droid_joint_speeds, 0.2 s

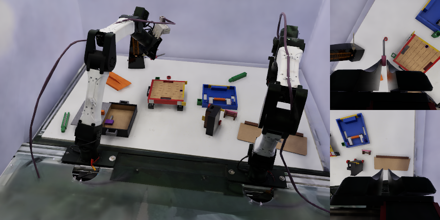R joints -11 64 72 -62 -2 -1, 248 -349 225, 57 -8 -82, -15 -99 -1, 14. L joints -12 122 116 -45 21 35, 518 152 169, 50 -47 -73, -78 -61 -14, 13. Camera -714 -79 863, 77 11 -63, 14 -99 0

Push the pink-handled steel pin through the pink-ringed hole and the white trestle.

[0.00, 0.00, 0.00, 0.00, 0.00, 0.00, 0.84, -0.17, -0.43, -0.24, 0.04, 0.06, 0.16, 1.00]
